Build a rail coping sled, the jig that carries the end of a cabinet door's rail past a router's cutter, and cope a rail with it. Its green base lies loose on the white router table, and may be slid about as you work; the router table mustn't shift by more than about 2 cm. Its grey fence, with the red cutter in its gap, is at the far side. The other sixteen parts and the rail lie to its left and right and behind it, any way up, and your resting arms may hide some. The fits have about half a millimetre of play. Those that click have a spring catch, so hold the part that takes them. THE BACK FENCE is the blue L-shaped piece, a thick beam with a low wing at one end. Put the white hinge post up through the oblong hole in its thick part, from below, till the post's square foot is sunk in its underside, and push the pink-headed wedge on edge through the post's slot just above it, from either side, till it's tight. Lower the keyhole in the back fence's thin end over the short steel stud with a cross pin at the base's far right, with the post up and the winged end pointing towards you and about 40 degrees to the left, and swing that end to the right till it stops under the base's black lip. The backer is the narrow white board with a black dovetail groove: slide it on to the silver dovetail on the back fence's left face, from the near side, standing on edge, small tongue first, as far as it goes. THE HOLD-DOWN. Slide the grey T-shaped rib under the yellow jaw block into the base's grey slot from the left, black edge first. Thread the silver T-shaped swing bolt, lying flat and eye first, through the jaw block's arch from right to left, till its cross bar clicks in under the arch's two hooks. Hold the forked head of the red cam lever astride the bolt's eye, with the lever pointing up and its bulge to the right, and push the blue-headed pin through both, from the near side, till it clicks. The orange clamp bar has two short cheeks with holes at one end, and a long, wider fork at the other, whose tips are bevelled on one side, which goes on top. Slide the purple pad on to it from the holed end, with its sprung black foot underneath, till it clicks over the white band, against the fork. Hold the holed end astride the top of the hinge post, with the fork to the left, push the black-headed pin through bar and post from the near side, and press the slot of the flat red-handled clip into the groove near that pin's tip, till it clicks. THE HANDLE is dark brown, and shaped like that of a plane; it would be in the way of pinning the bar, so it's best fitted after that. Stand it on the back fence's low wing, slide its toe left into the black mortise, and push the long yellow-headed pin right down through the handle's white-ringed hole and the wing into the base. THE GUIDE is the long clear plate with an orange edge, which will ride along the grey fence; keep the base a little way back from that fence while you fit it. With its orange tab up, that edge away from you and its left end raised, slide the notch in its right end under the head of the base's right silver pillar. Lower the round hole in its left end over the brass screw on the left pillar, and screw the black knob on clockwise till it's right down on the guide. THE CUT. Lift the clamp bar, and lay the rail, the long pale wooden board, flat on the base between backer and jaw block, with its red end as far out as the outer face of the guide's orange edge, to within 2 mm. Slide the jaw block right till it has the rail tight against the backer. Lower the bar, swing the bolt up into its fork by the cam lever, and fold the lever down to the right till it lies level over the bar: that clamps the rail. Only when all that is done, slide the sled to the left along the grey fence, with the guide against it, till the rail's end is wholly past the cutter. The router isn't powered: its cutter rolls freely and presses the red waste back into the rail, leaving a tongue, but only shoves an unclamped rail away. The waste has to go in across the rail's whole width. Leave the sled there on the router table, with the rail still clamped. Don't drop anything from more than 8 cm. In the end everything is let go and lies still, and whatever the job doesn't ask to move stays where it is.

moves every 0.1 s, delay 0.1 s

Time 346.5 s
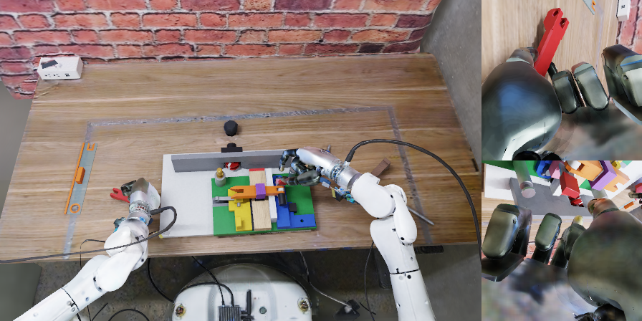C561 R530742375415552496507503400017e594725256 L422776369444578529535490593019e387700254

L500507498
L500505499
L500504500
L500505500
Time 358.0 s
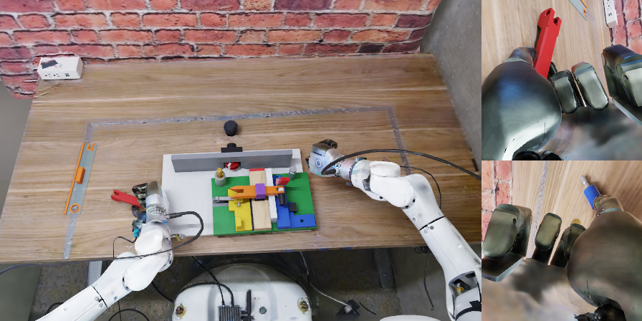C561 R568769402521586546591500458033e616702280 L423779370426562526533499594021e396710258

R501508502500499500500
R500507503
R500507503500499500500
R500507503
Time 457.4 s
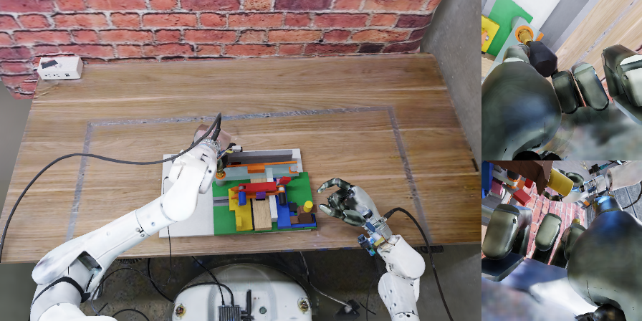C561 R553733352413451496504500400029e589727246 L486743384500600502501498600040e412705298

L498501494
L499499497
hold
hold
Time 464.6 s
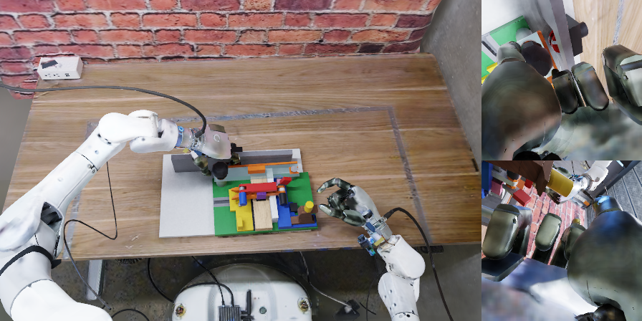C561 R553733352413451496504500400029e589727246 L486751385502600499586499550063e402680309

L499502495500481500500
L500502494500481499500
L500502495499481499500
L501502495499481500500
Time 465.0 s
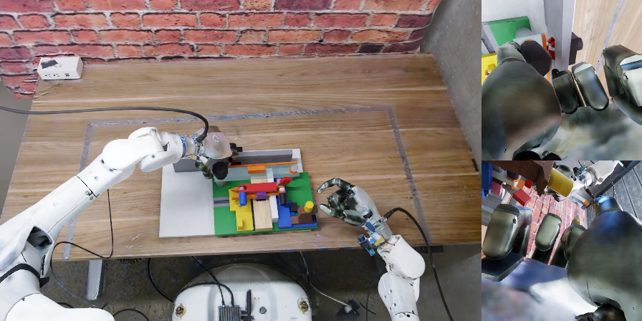C561 R553733352413451496504500400029e589727246 L486751385502600500569498573063e396684300

L501501495500481500500
L502501495500481500500
L502502495499481499500
L504501495500481499500e511523494
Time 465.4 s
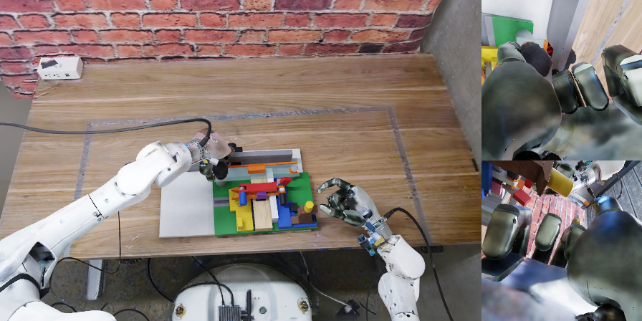C561 R553733352413451496504500400029e589727246 L485751384502600501545499589063e396689296

L505501495500481499500e515524496
L507502494499482498500
L505502495499482499500
L505502495499481499500
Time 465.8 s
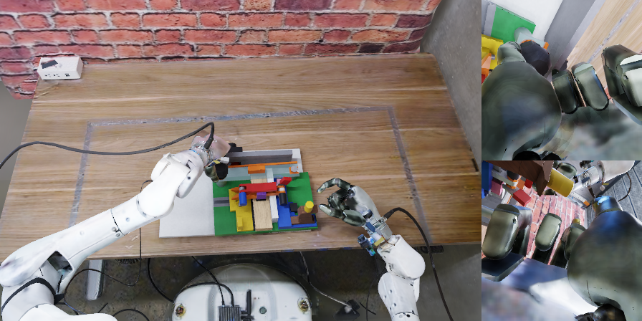C561 R553733352413451496504500400029e589727246 L485750384501600502518498598063e401697296

L506503495499489499460
L506503495499498499460
L501502499500500500463
L500502500500500500463
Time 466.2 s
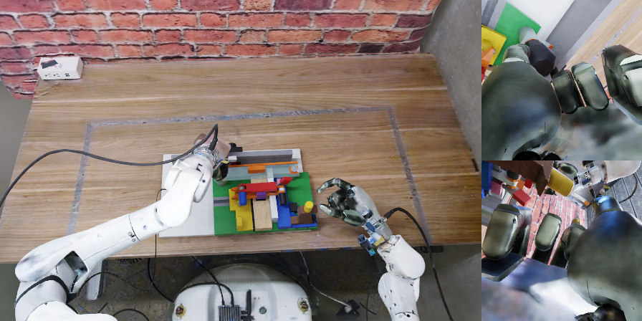C561 R553733352413451496504500400029e589727246 L486751383502600501505498600040e406700298

L500502500500500500463
hold
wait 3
L500501500500508500490
L500501500500516500490
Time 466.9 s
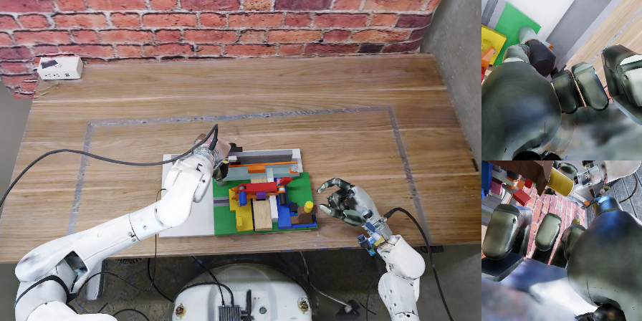C561 R553733352413451496504500400029e589727246 L486751383502600502508498600040e405700297

L498501500500519500490
L498501500500520500490
L498501500500520501490
L498501501499519501490
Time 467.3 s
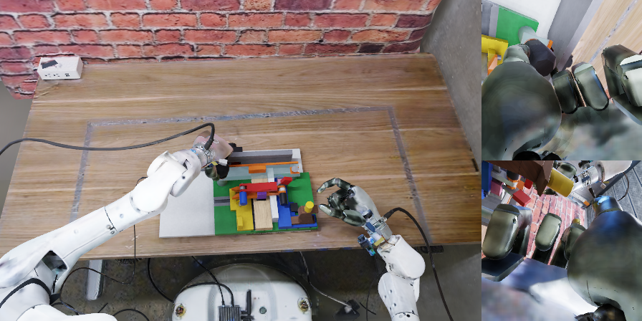C561 R553733352413451496504500400029e589727246 L486751383503600502534498594040e398694295

L498501501499519500490
L498501501500520500490
L498501501500520501490
L499501501499519501490
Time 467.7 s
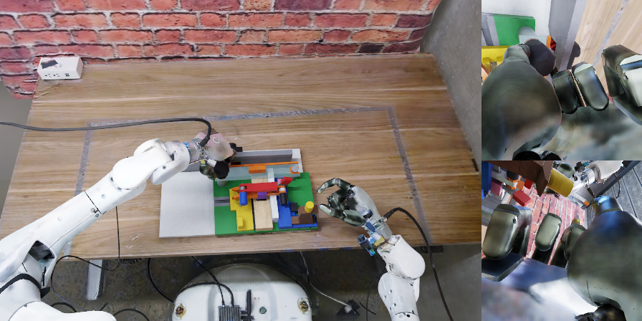C561 R553733352413451496504500400029e589727246 L486751384503600501559498580040e396688297

L499501502499519500490
L499501502500519500490
L499502502500519501490
L500501502500519501490
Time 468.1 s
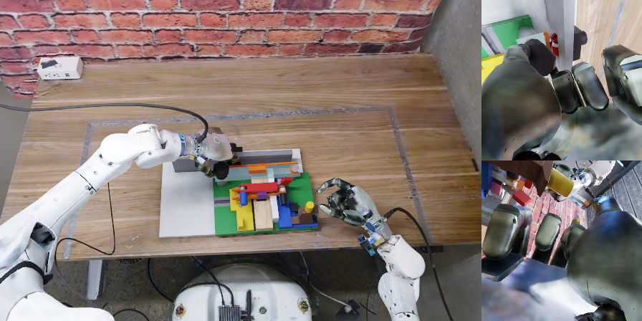C561 R553733352413451496504500400029e589727246 L486751384503600500579498561040e399683304

L500501502499519500490
L500501502499519500490
L500501502500519501490
L501501501500520501490
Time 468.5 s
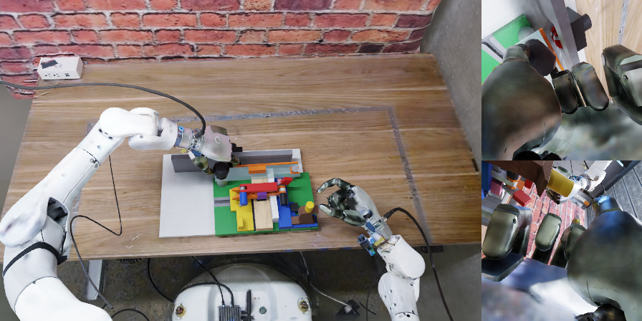C561 R553733352413451496504500400029e589727246 L487751384503600499593498536040e407679313

L501501501499519501490
L501501501499519501490
L501500501499519500490
L501500500499519501490
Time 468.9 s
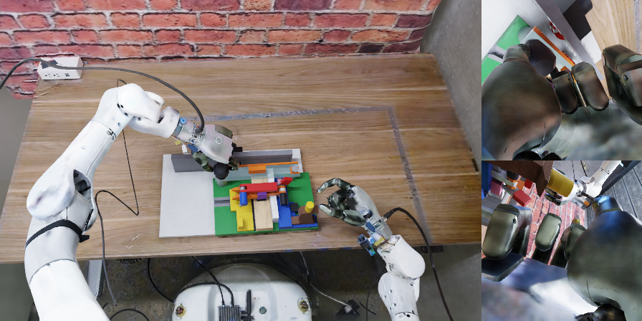C561 R553733352413451496504500400029e589727246 L487751384503600499600497508040e420672323

L501501500500512501490e529480512
L500501500500505501490e513489505
hold
hold
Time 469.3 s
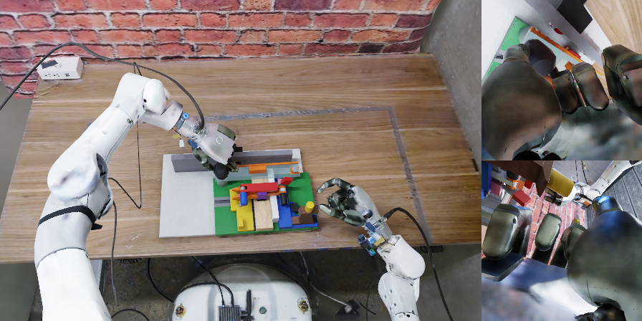C561 R553733352413451496504500400029e589727246 L487751384502600498600498495040e429666328

hold
hold
L500501500500500501529
L500501500500500501529
L500501500500500500522
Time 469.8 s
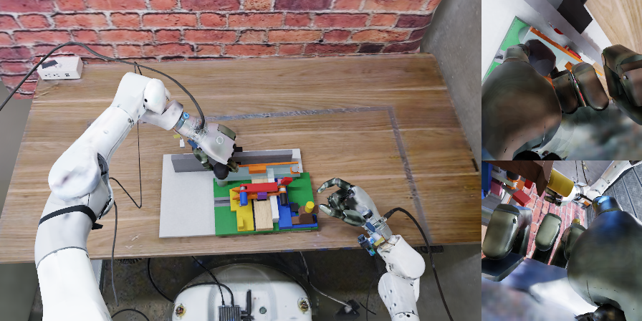C561 R553733352413451496504500400029e589727246 L487751384502600498600498495050e429666328

hold
hold
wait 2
L499500500500492500500
L499500499500484501500
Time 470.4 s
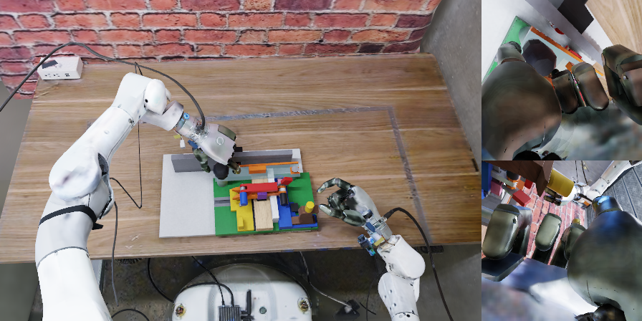C561 R553733352413451496504500400029e589727246 L487752384501600498600499497063e428667327

L497500497499481500500
L498500497499480499500
L497502498500480500500e459517475
L497503496500481500500e462512474
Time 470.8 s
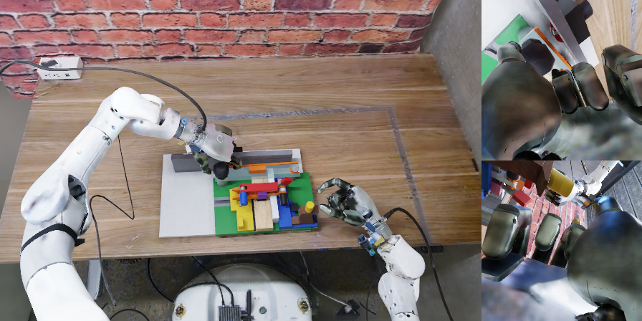C561 R553733352413451496504500400029e589727246 L487751385502600498597498524063e414675319

L497504494500482501500
L499504493499481501500
L501502494500481500500
L501501494500482499500
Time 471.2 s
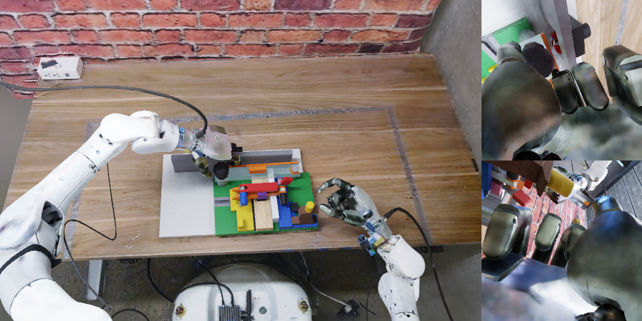C561 R553733352413451496504500400029e589727246 L486752385502600498586500551063e402679309

L501501493500482499500
L502500494500482500500
L503500494500482500500
L504500494500482499500
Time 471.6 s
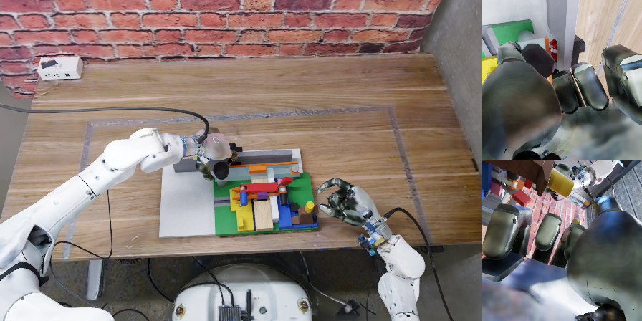C561 R553733352413451496504500400029e589727246 L485752384502600499568499573063e396683301

L504500494500481499500
L504500494499481499500
L505500494499482499500
L506499495500482499500e511522495
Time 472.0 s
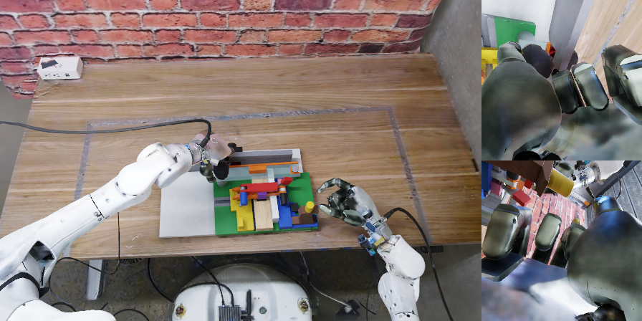C561 R553733352413451496504500400029e589727246 L485752384502600500544499590063e396688297

L507499494500482499500e515524497
L508500493499482498500
L508500494499482498500
L508501494499482499500
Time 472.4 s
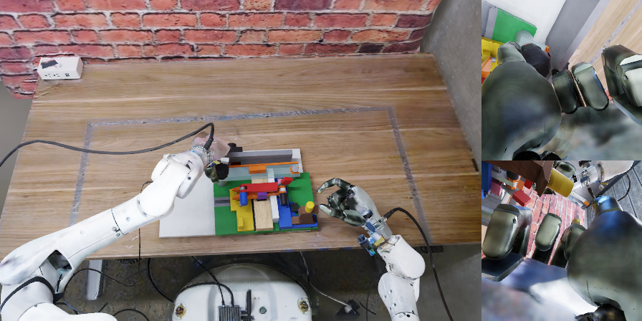C561 R553733352413451496504500400029e589727246 L485752384502600501517499598063e401696296

L508502494499490499460
L508501495499498499460
L503500499500500500463
L502500499500501500463
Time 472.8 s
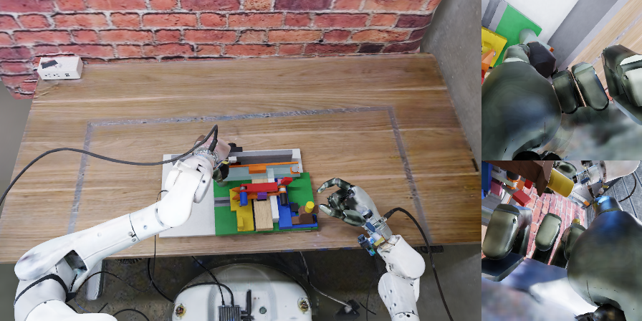C561 R553733352413451496504500400029e589727246 L486752382503600501505499600040e406700298

L502499499500501500463
L502499499
L502499499
L502499499
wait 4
L501500499
L501501500
hold
hold
L500501501500508499490
L500501501500516499490
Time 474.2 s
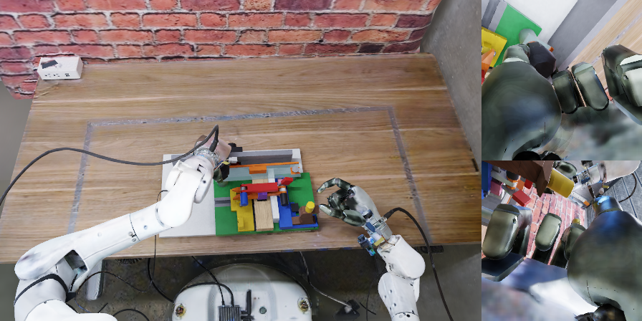C561 R553733352413451496504500400029e589727246 L487752382503600500508499600040e405699298

L495501502500518501490
L493501504500518501490
L493501505500518501490
L493501505500518501490
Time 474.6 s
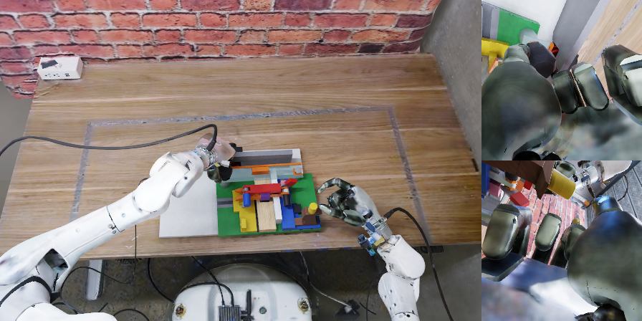C561 R553733352413451496504500400029e589727246 L488752382503600500535499594040e399693296

L493501505500518501490
L494501505500518501490
L494501505500518501490
L494501505500518500490
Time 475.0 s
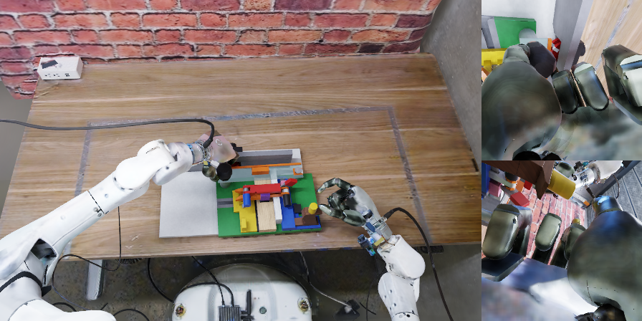C561 R553733352413451496504500400029e589727246 L488752382503600499560499580040e396687298

L494501505500518500490
L494501506500518501490
L495501506500518501490
L495501507500518501490
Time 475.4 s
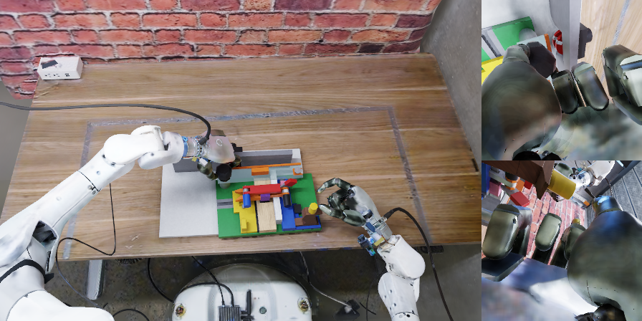C561 R553733352413451496504500400029e589727246 L488752382503600498580498560040e399683304

L495501507500518501490
L496501507500517501490
L496500507500517501490
L496500507500518501490
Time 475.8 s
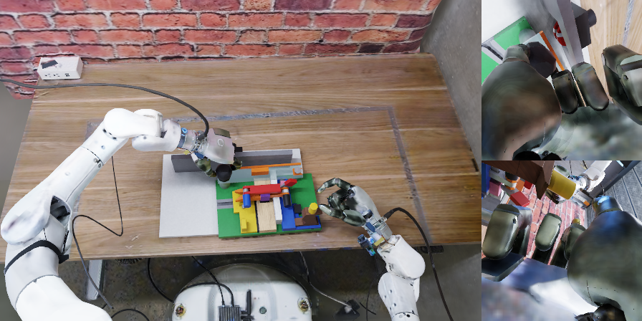C561 R553733352413451496504500400029e589727246 L488753383503600498594498535040e408679314

L497500507500518501490
L497500507500517501490
L497500506500517501490
L497500506500517501490
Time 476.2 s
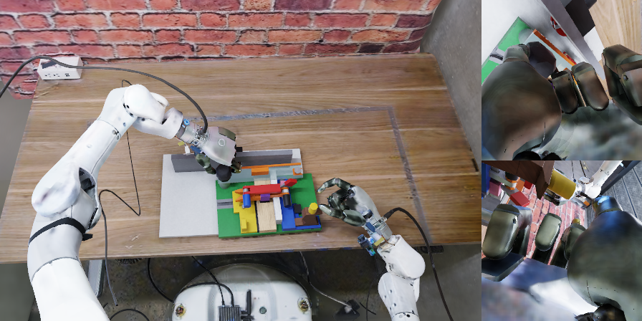C561 R553733352413451496504500400029e589727246 L489753383503600497600498507040e422672324

L496500506500510502490
L496500506501503502490e513490505
L495501505
L495501505
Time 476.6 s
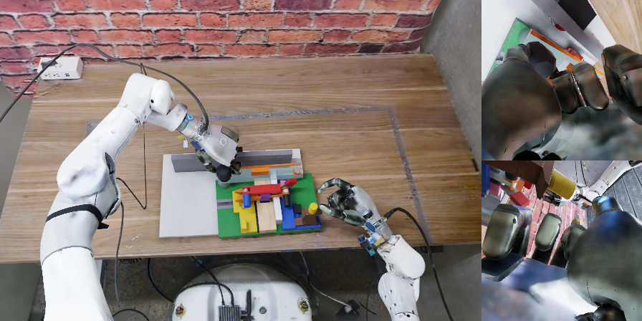C561 R553733352413451496504500400029e589727246 L489753383501600496600498494040e433666329

L495500505
L495501505
L496501505
L496501504
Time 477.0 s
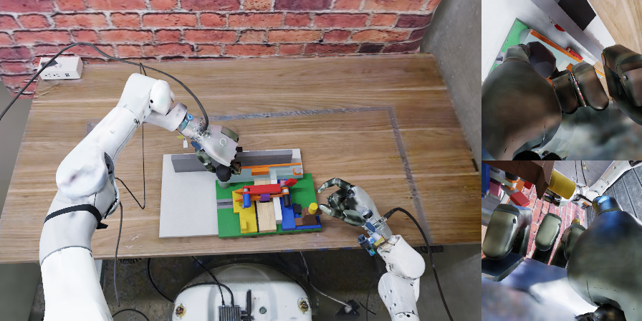C561 R553733352413451496504500400029e589727246 L489753384501600496600498494040e432666329

L497500503
L497500503
L497501502
L498501501
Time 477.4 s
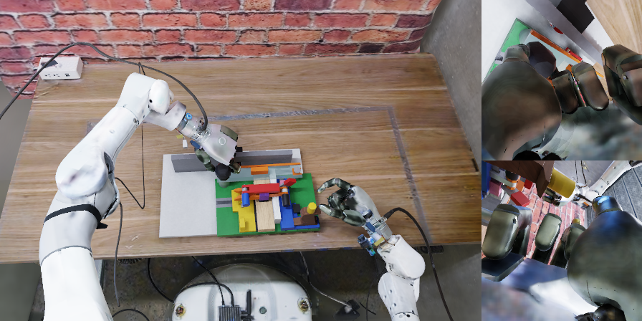C561 R553733352413451496504500400029e589727246 L488753384501600497600499495040e432666329

hold
hold
L499501500500500500529
L499501500500500500529
L499500500500500500522
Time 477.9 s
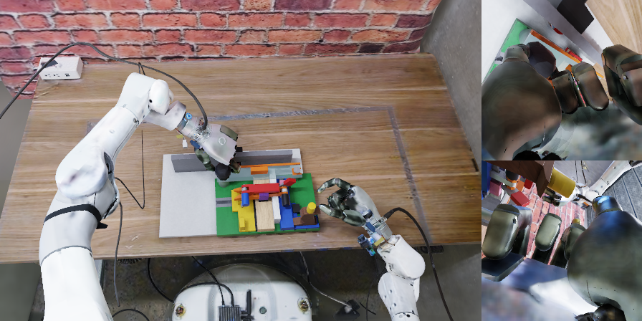C561 R553733352413451496504500400029e589727246 L488753385500600498600499495050e432666329

L505498497499500499505
L505498497
L504498498
L503499498
